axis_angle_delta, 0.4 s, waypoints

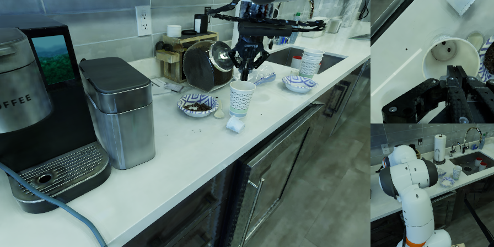R 604 71 147, -1 0 -100, 48 88 0, 8. Camera 91 566 404, 74 -40 -55, -46 -89 2

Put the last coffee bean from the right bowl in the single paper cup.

position: -0.1 0.0 -4.9; rotation: -0.40 0.20 0.89 0.4; gripper: 0.0
